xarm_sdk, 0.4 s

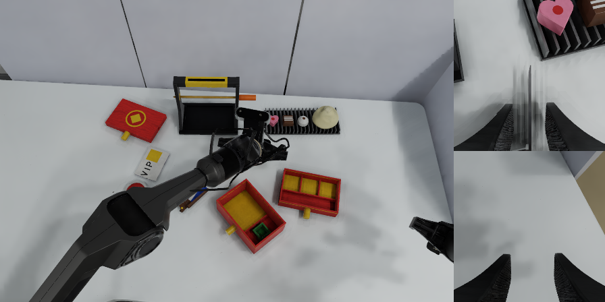R 217 -430 152, 30 -17 -94, -49 -87 0, 35. L 489 -90 23, 56 -19 -81, -23 -97 7, 25. Camera 11 -37 827, 50 2 -87, 5 -100 0
right.set_servo_cartesian([217.0, -430.0, 151.6, 179.8, -19.9, -29.3])
right.set_gripper_position(295)
left.set_servo_cartesian([488.7, -90.3, 23.1, 175.3, -35.9, -10.3])
left.set_gripper_position(211)

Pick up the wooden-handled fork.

right.set_servo_cartesian([217.0, -430.0, 151.7, 179.8, -19.9, -29.4])
right.set_gripper_position(296)
left.set_servo_cartesian([488.9, -90.5, 17.2, 175.6, -35.6, -10.6])
left.set_gripper_position(186)
